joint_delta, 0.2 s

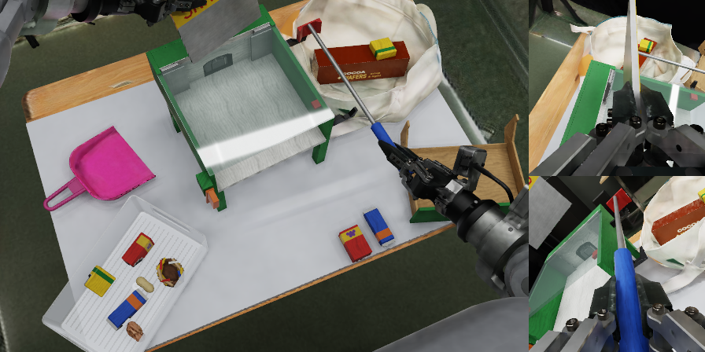R joints 59 -40 -133 131 79 10 4, 393 -273 185, 93 25 -27, 6 -82 -57, 17. L joints -35 -67 70 -57 -80 26 49, 655 -69 321, 12 -81 -57, -94 -27 19, 5. Camera 107 48 979, 36 -14 -92, -37 -93 0

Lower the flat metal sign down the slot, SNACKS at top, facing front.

R596543445476523497539483 L479463523551546479553495
